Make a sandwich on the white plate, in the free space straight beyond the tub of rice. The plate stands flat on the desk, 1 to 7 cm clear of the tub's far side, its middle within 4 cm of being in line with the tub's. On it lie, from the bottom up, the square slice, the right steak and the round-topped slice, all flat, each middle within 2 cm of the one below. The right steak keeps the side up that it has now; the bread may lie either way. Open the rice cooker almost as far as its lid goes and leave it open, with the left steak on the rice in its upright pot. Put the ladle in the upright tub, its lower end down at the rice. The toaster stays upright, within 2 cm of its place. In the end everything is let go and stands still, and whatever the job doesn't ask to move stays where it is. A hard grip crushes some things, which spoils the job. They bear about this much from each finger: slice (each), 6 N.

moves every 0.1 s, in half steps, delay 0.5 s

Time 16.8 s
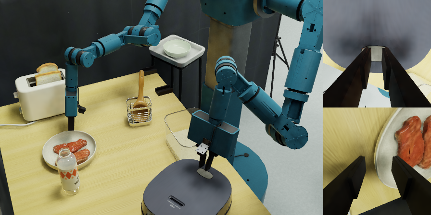C539 R406783565490596473518475405034e470712635 L532736467484597481423500564000e599713479 E497553

R500500500500500500480
R500500500500500500492
R500498500500500500492
R500498500500500500493
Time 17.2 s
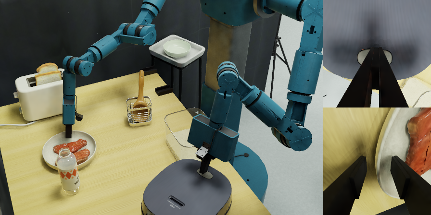C539 R405789563490596474518476405027e467710635 L532739466482596478424500565000e602715480 E497553

R500484500
R500466500
R500460500e491498508
R500460500e487498510
R497480500
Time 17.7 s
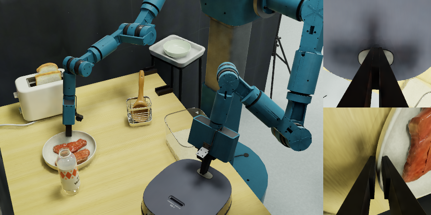C539 R405789563490596474518476405008e466710635 L532740466482596478424501565000e603716481 E497553

R498496499
hold
hold
hold
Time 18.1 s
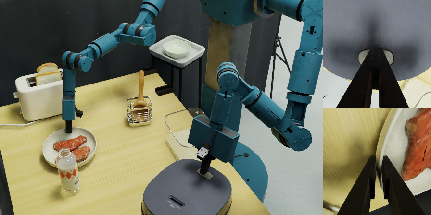C539 R405782563491596473518475405008e466710635 L532740466482596478424501565000e603716481 E497553

L500502500
L500504500
L500504500
hold
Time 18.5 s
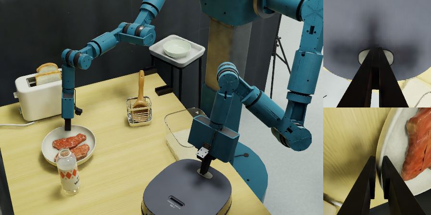C539 R405781563490596474518476405008e465710636 L532740466482596478424501565000e603716481 E497553

L500502500
L500504500
L500504500
Le499508512
L500504500e499510512
L500506503
L502504501
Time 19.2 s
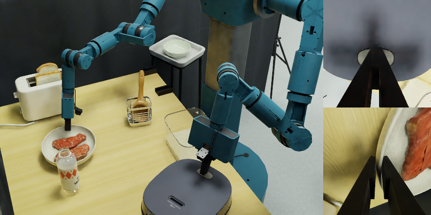C539 R405781563490596474518476405008e465710636 L532740466482596478424500565000e603716481 E497553

L500500500
hold
hold
hold
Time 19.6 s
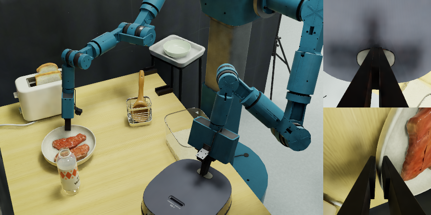C539 R405781563490596474518476405008e465710636 L532741466482596478424501565000e603717482 E497553

L500502500
L500504500
L502488501501500498500
L500472500505500496500
L496448505509500494500
L493430512510500493500
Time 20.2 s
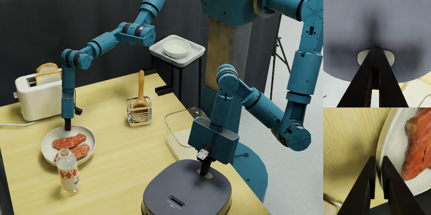C539 R405781563490596474518476405008e465710636 L532742466482596478424501565000e602717482 E497553

L481426523508500493500
L472428531506500495500
L480458520
L492488504
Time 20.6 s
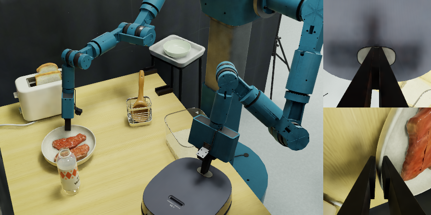C539 R405781563490596474518476405008e465710636 L533738467484597480424501565000e599715482 E497553

hold
hold
hold
R514500498 L486498505
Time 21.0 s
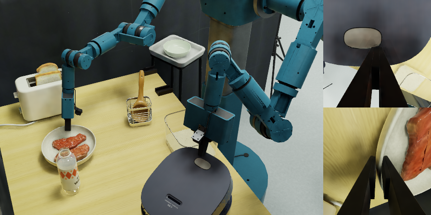C539 R405781563490596474518476405008e465710636 L530724472489598486424501565000e586707481 E497553

R528500493 L473496513
R556500484500498500493 L448494526499500502500
R583500479501496498493 L427492535
R595502476e548528509 L417488541498500503500
R601504475498496499493e548528513 L416488542
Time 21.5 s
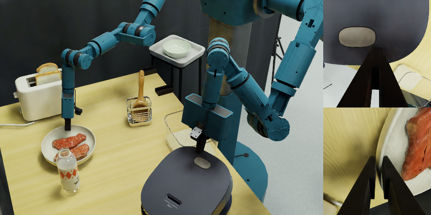C539 R405781563490596474518476405008e466711636 L529723472489599487424500565000e583706482 E497553

R601506478500494500493 L416498542497500500540e451468523
R602506476 L414504538496500502540e453470523
R603504475500496500493 L423522530494500505540
R602502476500494500493 L430540528494500505540
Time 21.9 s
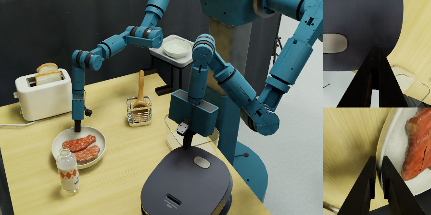C539 R418780560491596474518476405008e474715636 L517722478489598486424500564000e576702485 E497553

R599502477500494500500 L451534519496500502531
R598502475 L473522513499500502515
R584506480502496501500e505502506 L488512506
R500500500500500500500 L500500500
